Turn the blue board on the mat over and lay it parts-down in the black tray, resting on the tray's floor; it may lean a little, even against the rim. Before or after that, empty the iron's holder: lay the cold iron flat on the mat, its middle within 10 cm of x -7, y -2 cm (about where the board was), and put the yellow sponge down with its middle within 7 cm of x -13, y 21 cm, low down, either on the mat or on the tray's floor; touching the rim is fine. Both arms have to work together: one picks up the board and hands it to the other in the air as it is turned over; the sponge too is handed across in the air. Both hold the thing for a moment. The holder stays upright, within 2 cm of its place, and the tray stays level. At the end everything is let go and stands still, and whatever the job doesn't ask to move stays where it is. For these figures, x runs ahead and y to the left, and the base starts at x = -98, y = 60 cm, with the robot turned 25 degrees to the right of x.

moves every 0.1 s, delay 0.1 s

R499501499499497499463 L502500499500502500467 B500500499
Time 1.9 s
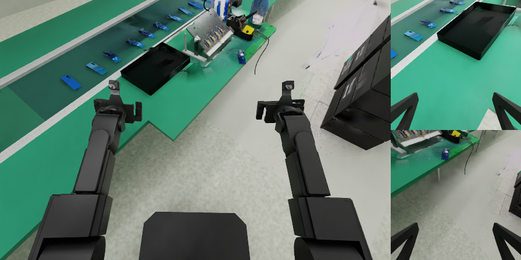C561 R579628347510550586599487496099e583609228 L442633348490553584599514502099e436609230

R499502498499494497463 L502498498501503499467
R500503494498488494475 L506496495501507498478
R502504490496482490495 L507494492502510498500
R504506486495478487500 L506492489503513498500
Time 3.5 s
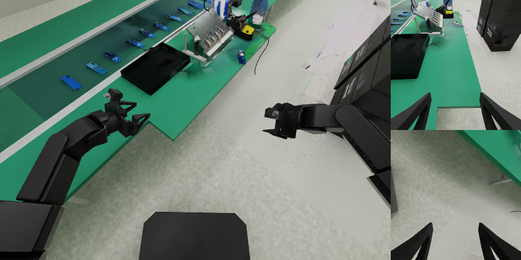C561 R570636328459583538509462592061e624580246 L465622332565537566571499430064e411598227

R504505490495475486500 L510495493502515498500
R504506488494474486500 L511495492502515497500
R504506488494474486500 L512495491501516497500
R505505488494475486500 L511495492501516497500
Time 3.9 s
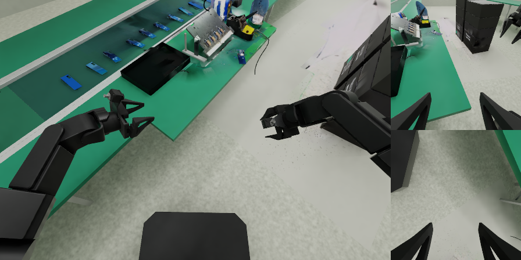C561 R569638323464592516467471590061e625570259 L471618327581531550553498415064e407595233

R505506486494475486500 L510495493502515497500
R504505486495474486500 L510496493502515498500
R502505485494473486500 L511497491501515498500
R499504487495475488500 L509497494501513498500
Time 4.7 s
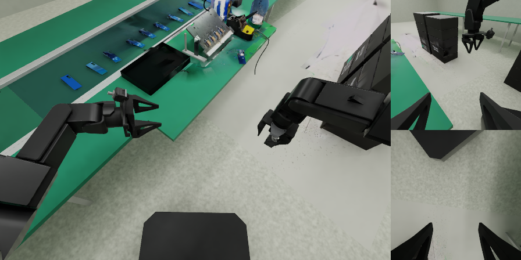C561 R571642314493599489418500558061e619554279 L480613320596520519519500402064e406590246

R497500499 L500503500e495495505
R496500500 L499502501e495494504
R498500500 L498502500
R497500500 L496499502
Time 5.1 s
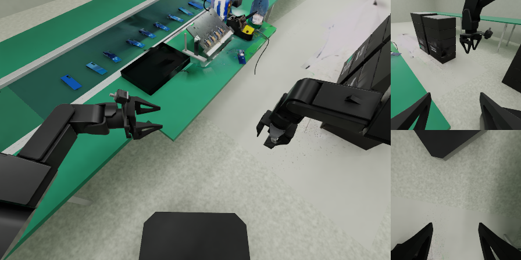C561 R571642314493599489418501557061e618553280 L481614319596520518518500402064e405590247

R497500500 L497499502
R497500501 L497499502
R497500501
R498500501
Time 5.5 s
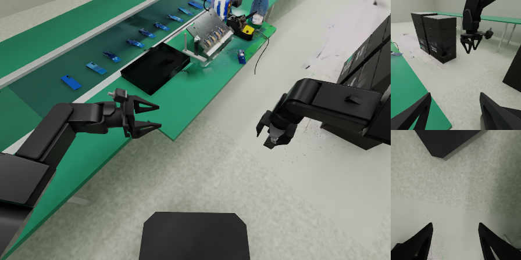C561 R570642314493599489417500556061e618553281 L480613320596520518518500402064e405589247

hold
B503497503
B507493505
B510490508
B513487508
B514485509
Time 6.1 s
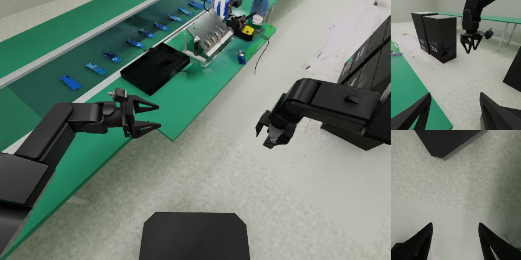C560 R571640325493599489416500555061e619552292 L480612329596520519519500402064e406587256

B514485509
B515484509
B515484510
B515484510
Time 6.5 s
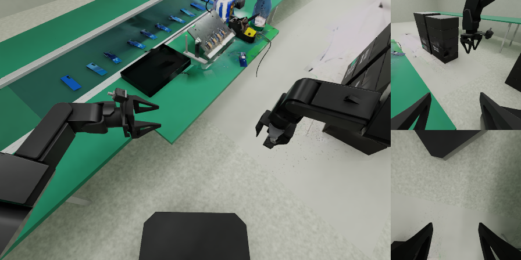C560 R567641316493599489416500554061e615553283 L477612320596520519520500402064e402588246

B515485510
B515485509
B514485509
B514485509
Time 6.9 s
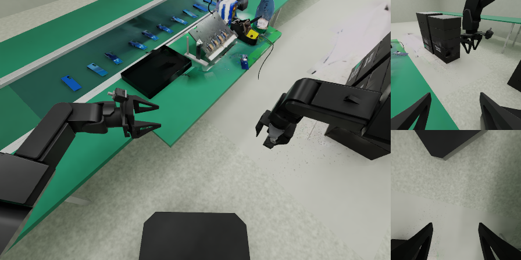C559 R566637323494599489416500554061e615548290 L476608327596520520520500402064e402584252

B514484509
B514484509
B515484509
B515485510
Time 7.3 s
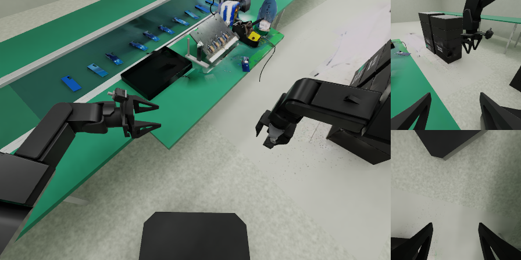C561 R570639320494599489416500554061e618550288 L479610323596520520521500402064e406586248

B515485510
B515485510
B514485509
B514484509
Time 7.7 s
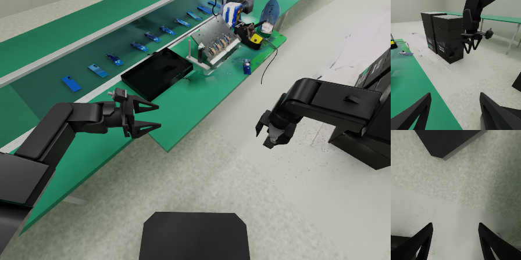C561 R565638317493599489416500554061e613550284 L474609321596520520520500402064e400585246

B514484509
B514484509
B515485509
B515485509
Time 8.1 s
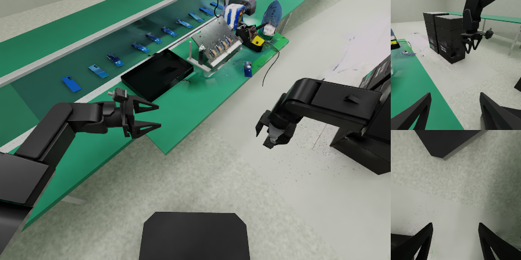C560 R566638320493599489416500554061e614549287 L476609324596520519520500402064e401585250

B515485509
B515485510
B514484510
B514484510
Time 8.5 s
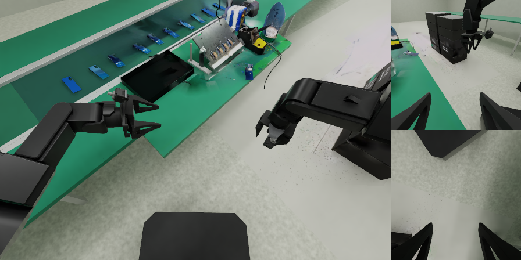C560 R565636325493599489416500555061e613548292 L475607330596520519520500402064e400583256

B514484509
B514484509
B515485509
B515485509
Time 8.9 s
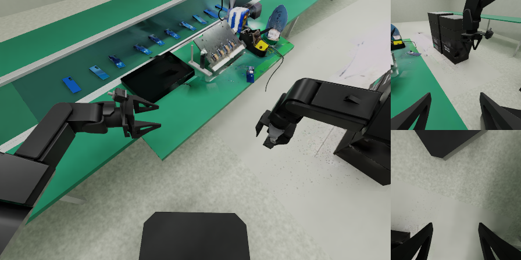C560 R567639321493599489416500554061e615550288 L477610325596520519520500402064e402586251

B515485509
B514485510
B514484510
B514484510
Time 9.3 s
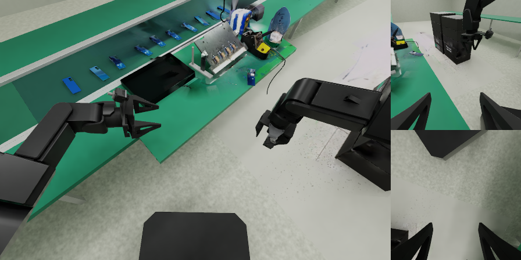C560 R566639320494599489416500554061e615550287 L476610323596520520521500402064e402586248

B514484509
B515484509
B515485509
B515485510
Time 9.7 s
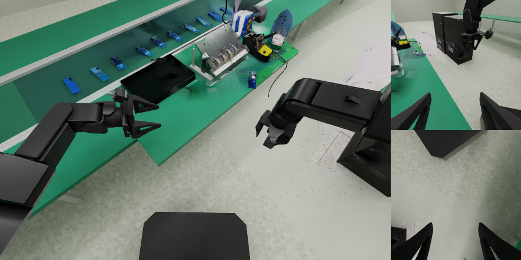C560 R566639321493599489416500555061e614550288 L476610326596520519519500402064e401586252

B515485510
B514485510
B514484509
B514484509
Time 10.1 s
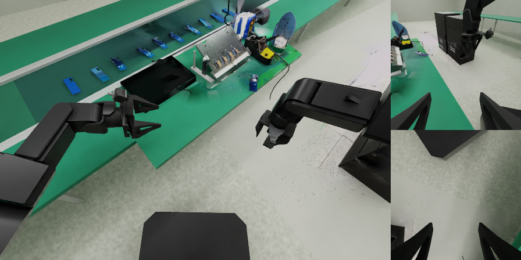C561 R566639319494599489415500553061e614550287 L475610322596520521521500402064e402586247

B514484509
B514484509
B514485509
B514485510
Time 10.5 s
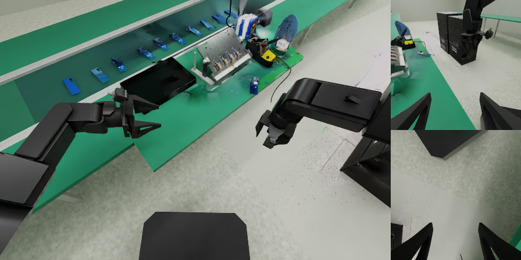C559 R567638322493599489416500555061e615549289 L477609327596520519519500402064e402585253

B515485509
B515485510
B515484510
B514484510
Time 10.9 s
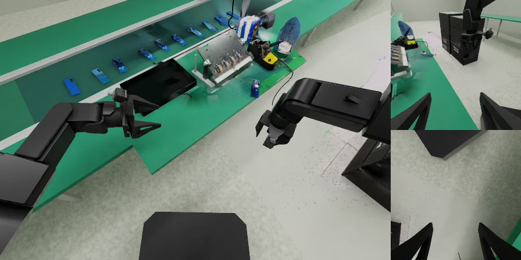C560 R565633320493599489417500555061e613544287 L474604325596520519519500402064e400580251

B514484509
B514484509
B514484509
B514485509
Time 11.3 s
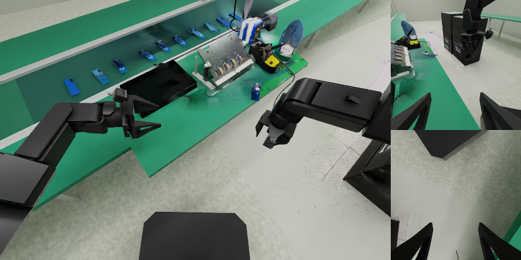C561 R568637321493599489416500554061e616548289 L477608325596520519520500402064e403584251

B514485510
B514485510
B515485510
B515484509
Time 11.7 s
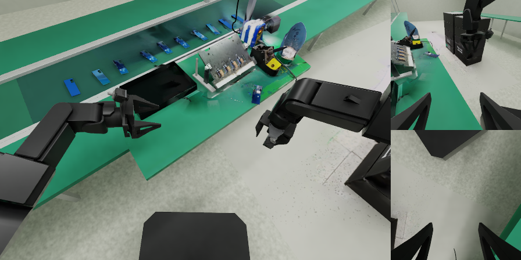C560 R567636320493599489416500555061e615547287 L477607324596520519520500402064e402583251

B515484509
B514484509
B514484509
B514484510
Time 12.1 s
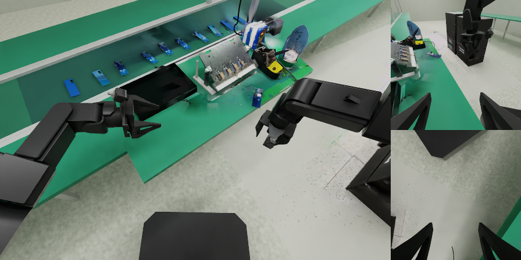C562 R563640321493599489417500555061e611551288 L473611326596520518519500402064e398587253

B514485510
B514485510
B514485509
B514484509
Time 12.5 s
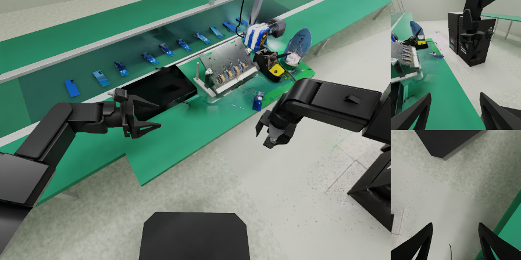C561 R566638321494599489416500554061e614549289 L476609325596520520520500402064e402585250

B514484509
B514484509
B515484509
B515484510
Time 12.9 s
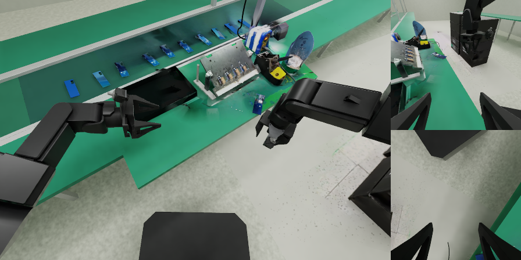C560 R568638320493599489417500555061e616549287 L478609326596520518519500402064e402585252

B515484510
B514484509
B514485509
B514485509
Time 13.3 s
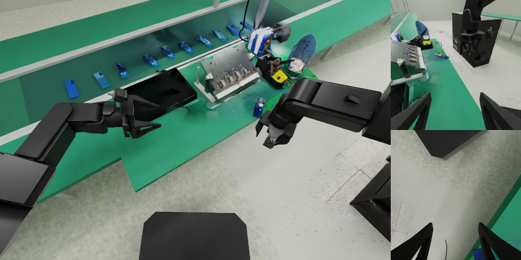C560 R570639319493599489416500555061e618550286 L480610324596520519519500402064e405586250

B514485509
B514485510
B514484510
B514484509
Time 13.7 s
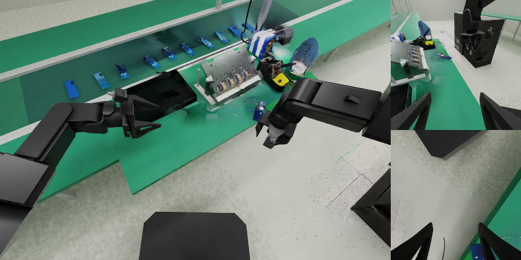C560 R567638324493599489417500555061e615549291 L477609329596520519519500402064e402585256

B514484509
B514484509
B514484509
B514484510
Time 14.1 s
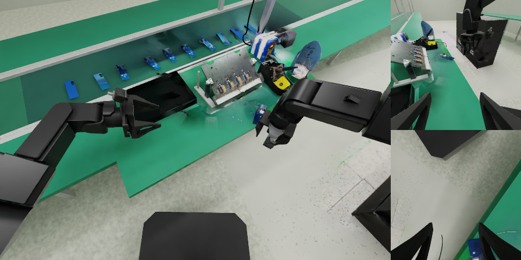C561 R567640320494599489416500554061e615551287 L477611323596520520520500402064e402587249

B514485510
B514485510
B514485509
B514484509
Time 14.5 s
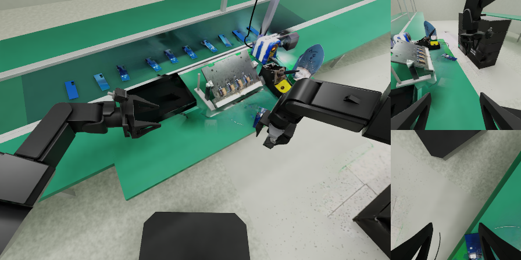C561 R568639320494599489416500554061e617551288 L478611324596520520520500402064e404586249

B514484509
B514484509
B514484509
B514484509
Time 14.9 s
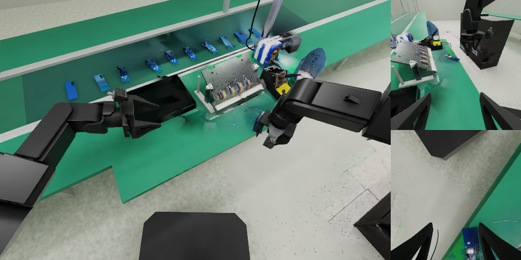C561 R567638315493599489416500554061e615549282 L476609319596520519520500402064e402585245

B514485510
B514485510
B514485510
B514484509
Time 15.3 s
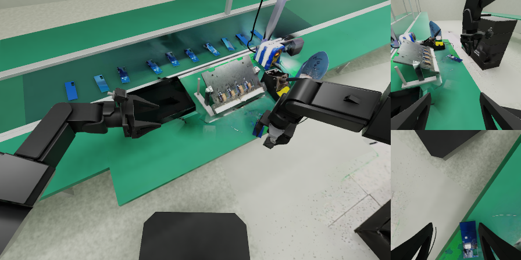C561 R567640321493599489416500555061e615552288 L476612326596520519520500402064e402587252

B514484509
B514484509
B514484509
B514484510
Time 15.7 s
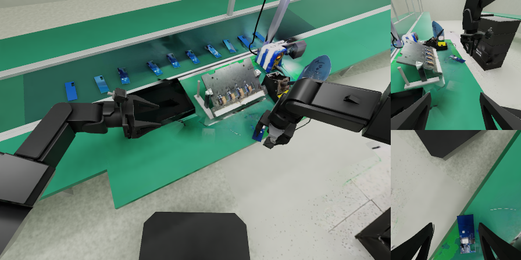C561 R569641318494599489416500554061e617553286 L479613322596520520520500402064e405588248

B514484510
B514484510
B514485509
B514485509
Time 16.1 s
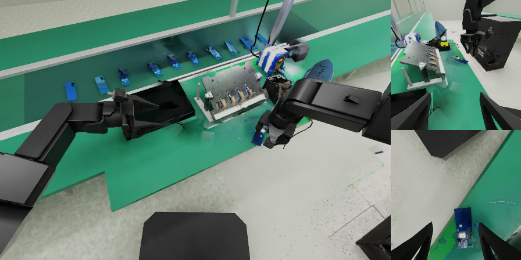C561 R563634318493599489417500555061e611546285 L473605323596520519519500402064e398581249

B514485509
B514484509
B514484510
B514484509
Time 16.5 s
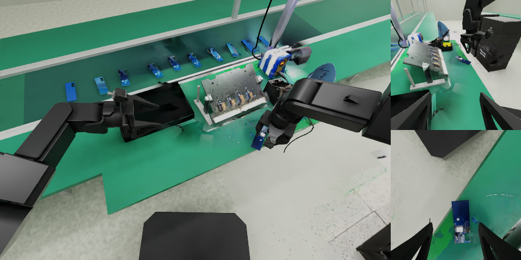C561 R568640318493599489416500555061e616551285 L478611323596520519519500402064e403587249

B514484509
B514484509
B514484510
B514485510
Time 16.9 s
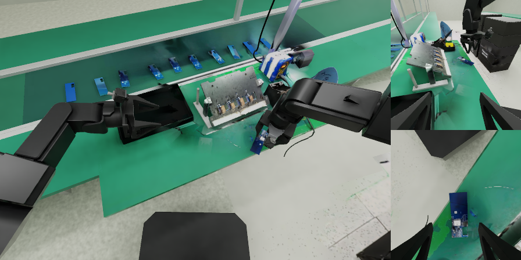C560 R568640321493599489416500555061e616551288 L478611326596520519519500402064e403587252

B514485510
B514485509
B514484509
B514484509
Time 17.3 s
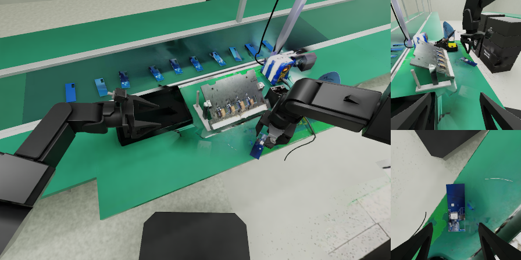C560 R566640316493599489416500555061e614551283 L476611321596520519519500402064e401587247

B514484509
B514484510
B514484510
B514484509
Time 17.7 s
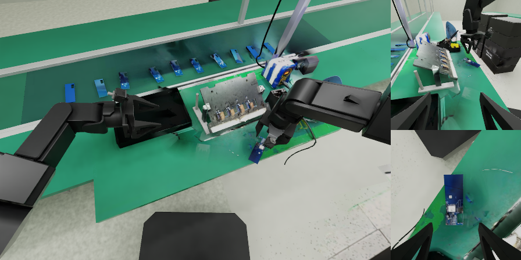C560 R564642322494599489416500553061e613553290 L474613326596520520521500402064e401589251

B514484509
B510488507
B507492504
B503495502
